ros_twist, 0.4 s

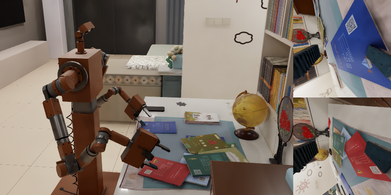R 516 -539 161, 79 29 -54, -51 -18 -84, 88. L 371 103 53, 72 -44 -54, -46 28 -84, 88. Base. Head 0 52. Camera 601 -1718 877, -12 93 -34, 99 12 0

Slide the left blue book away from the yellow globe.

right_twist: {linear: {x: 0.000, y: 0.000, z: 0.000}, angular: {x: 0.00, y: 0.00, z: 0.00}}
right_gripper: {position: 0.088}
left_twist: {linear: {x: -0.043, y: 0.005, z: 0.002}, angular: {x: 0.02, y: 0.02, z: -0.01}}
left_gripper: {position: 0.088}
cmd_vel: {linear: {x: 0.000, y: 0.000}, angular: {z: 0.000}}
head: {pan: 0.00, tilt: 0.00}
